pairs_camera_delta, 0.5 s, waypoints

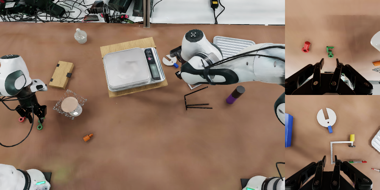R 242 -100 1100, 11 37 92, 89 -44 7, 36. L -533 130 1017, 0 81 58, 100 0 -1, 49. Camera 1023, -1 -42 -91

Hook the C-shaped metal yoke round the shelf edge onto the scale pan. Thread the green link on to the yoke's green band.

R: position x=+8 y=+16 z=+48 rotation rx=+0.0 ry=-0.2 rz=-0.5 grip=-1 | L: position x=+0 y=+32 z=+21 rotation rx=-0.4 ry=+0.0 rz=+0.0 grip=-1
